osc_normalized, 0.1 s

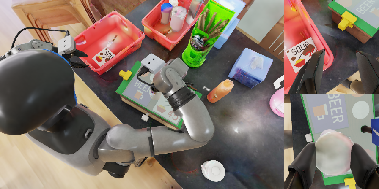R 242 -136 219, 3 30 -95, 95 -31 -7, 35. L 228 155 200, 44 -65 -62, -82 -57 2, 40. Camera -4 -202 809, 31 15 -94, 43 -90 -1

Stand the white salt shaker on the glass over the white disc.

[0.016, 0.086, -0.027, 0.012, 0.004, 0.101, 0.52, 0.000, 0.000, 0.000, 0.000, 0.000, 0.000, 0.03]
